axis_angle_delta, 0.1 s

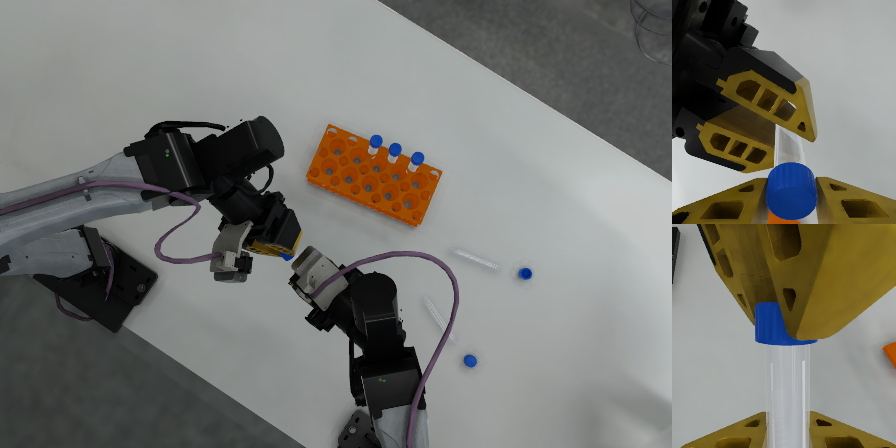R 190 -10 153, 11 82 -56, 99 -16 -3, 13. L 200 31 190, -19 -76 -62, -47 63 -62, 20. Camera 211 -50 971, 8 5 -100, 55 -84 0

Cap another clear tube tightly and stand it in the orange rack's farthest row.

right position: -0.1 0.0 0.1; rotation: 0.07 -0.73 0.68 1.6; gripper: 0.0
left position: -0.6 0.0 0.7; rotation: -0.54 -0.19 -0.82 4.4; gripper: 1.7
